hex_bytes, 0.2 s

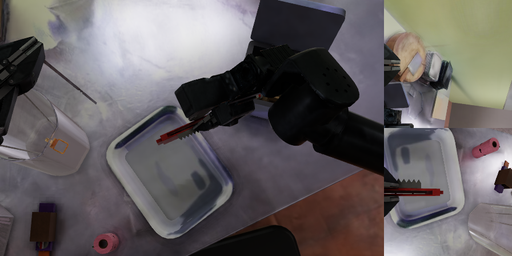R 16 862 186, -48 85 -21, -41 0 91, 12. L -169 467 169, 60 28 75, 78 0 -62, 2. Camera 1006, 0 98 19, 100 0 0

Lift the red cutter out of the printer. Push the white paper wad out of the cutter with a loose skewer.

8347FB89E84780179DFFF73789883E76681B820FFF
